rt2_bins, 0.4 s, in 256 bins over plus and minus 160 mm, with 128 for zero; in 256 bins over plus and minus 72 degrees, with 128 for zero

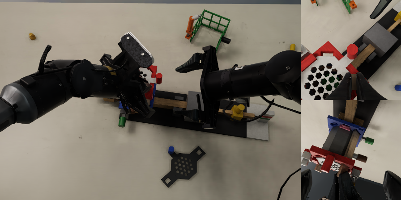R 275 -56 186, 25 68 -69, -96 5 -29, 90. L 295 26 173, 37 -53 -77, -81 -58 1, 7. Camera -4 23 705, 44 -2 -90, -1 -100 1

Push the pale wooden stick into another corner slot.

0 128 128 128 128 128 128 26 128 128 125 128 128 128 255
